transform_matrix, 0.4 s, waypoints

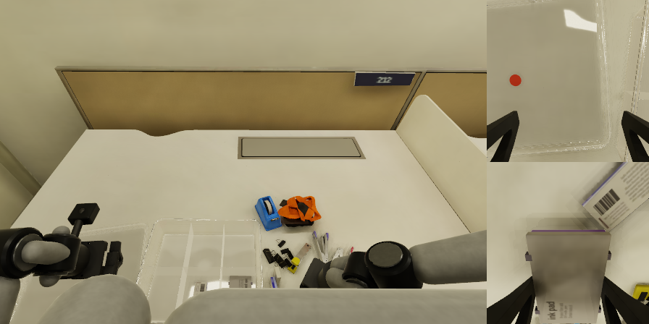R 241 -119 36, 0 2 -100, 56 83 1, 55. L 287 383 118, 35 4 -94, 7 -100 -1, 89. Base. Camera 65 60 653, 71 0 -70, 0 -100 0
right matrix: -0.826 0.564 -0.004 0.241 0.563 0.826 0.018 -0.119 0.014 0.012 -1.000 0.036; gripper: 0.055
left matrix: 0.936 0.072 0.345 0.287 0.064 -0.997 0.035 0.383 0.347 -0.011 -0.938 0.118; gripper: 0.089
base: 0.000 0.000 0.000

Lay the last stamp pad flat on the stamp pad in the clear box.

right matrix: -0.852 0.522 -0.027 0.244 0.523 0.853 -0.002 -0.107 0.022 -0.016 -1.000 0.094; gripper: 0.045
left matrix: 0.936 0.072 0.345 0.287 0.063 -0.997 0.036 0.384 0.347 -0.012 -0.938 0.118
base: 0.000 0.000 -0.001
